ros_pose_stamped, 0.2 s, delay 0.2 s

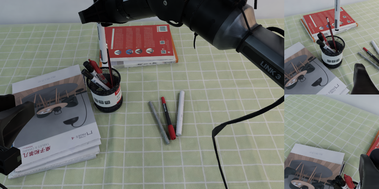R 449 131 290, 61 60 -52, 64 -76 -12, 17. L 200 209 307, 83 -35 -42, -39 -92 0, 26. Camera 21 32 558, 62 3 -78, 2 -100 -3
right_pose: {position: {x: 0.4486, y: 0.1313, z: 0.2897}, orientation: {x: -0.830, y: -0.271, z: -0.437, w: 0.217}}
right_gripper: {position: 0.0171}
left_pose: {position: {x: 0.1997, y: 0.2094, z: 0.3066}, orientation: {x: 0.826, y: -0.168, z: 0.527, w: 0.108}}
left_gripper: {position: 0.0262}

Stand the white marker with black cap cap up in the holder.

right_pose: {position: {x: 0.4505, y: 0.1322, z: 0.2994}, orientation: {x: -0.822, y: -0.271, z: -0.451, w: 0.219}}
right_gripper: {position: 0.0127}
left_pose: {position: {x: 0.1997, y: 0.2094, z: 0.3066}, orientation: {x: 0.827, y: -0.167, z: 0.526, w: 0.108}}
left_gripper: {position: 0.0271}
